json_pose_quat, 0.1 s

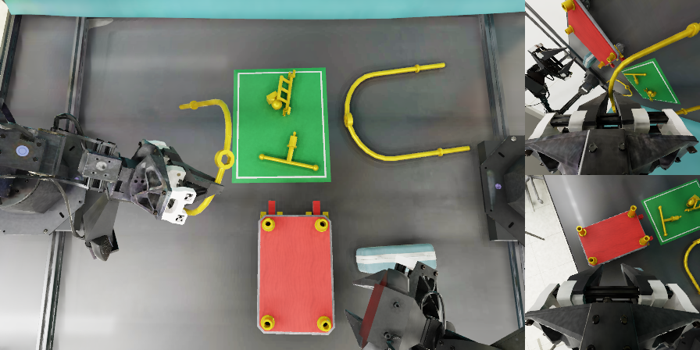R -188 -113 128, 22 54 -81, 94 -35 2, 35. L -35 99 182, -4 -75 -66, 62 49 -61, 7. Camera -134 3 680, 23 5 -97, 2 -100 -4
{"right": {"position": [-0.188, -0.113, 0.128], "rotation": [0.169, -0.781, -0.543, -0.258], "gripper": 0.035}, "left": {"position": [-0.035, 0.099, 0.182], "rotation": [0.117, 0.310, 0.856, -0.396], "gripper": 0.007}}

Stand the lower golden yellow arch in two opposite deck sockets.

{"right": {"gripper": 0.036}, "left": {"position": [-0.065, 0.083, 0.218], "rotation": [0.104, 0.315, 0.809, -0.485], "gripper": 0.000}}
